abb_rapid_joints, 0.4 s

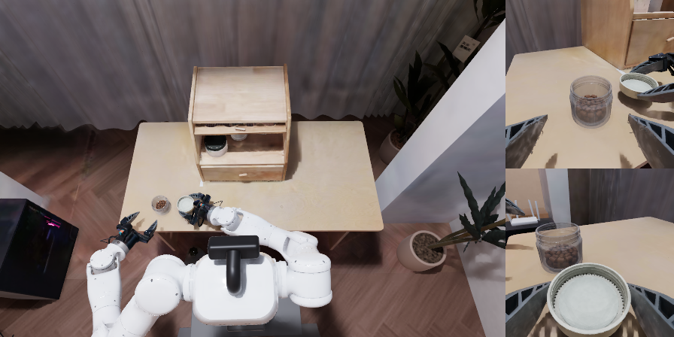R joints -63 -82 18 -75 29 8 0, 393 248 39, 42 83 -35, 89 -45 0, 78. L joints 136 -53 -121 -94 -33 -5 -46, 316 406 81, 83 -40 -39, -44 -90 0, 86. Camera -120 -49 1350, 46 -1 -89, -3 -100 -1
T_ROB_R: MoveAbsJ [-62.8,-81.6,18.3,-74.7,28.6,8.2,-0.1], vmax, fine, tool0;
T_ROB_R: g_MoveTo 78.1;
T_ROB_L: MoveAbsJ [135.9,-53.4,-121.4,-94.2,-33.4,-5.2,-45.7], vmax, fine, tool0;
T_ROB_L: g_MoveTo 85.9;

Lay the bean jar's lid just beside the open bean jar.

T_ROB_R: MoveAbsJ [-62.7,-84.4,17.6,-69.7,28.0,5.7,0.6], vmax, fine, tool0;
T_ROB_R: g_MoveTo 37.5;
T_ROB_L: g_MoveTo 86.2;
